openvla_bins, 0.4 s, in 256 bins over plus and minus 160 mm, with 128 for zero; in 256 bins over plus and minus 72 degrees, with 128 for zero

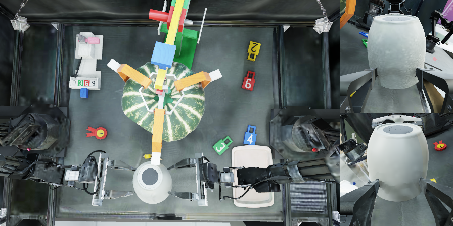R 4 210 690, -98 9 16, -1 -89 46, 63. L -116 212 698, 98 12 17, -3 89 -46, 62. Camera 853, 0 -9 -100

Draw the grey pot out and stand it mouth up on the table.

138 132 114 107 123 132 253 138 133 116 106 132 125 248
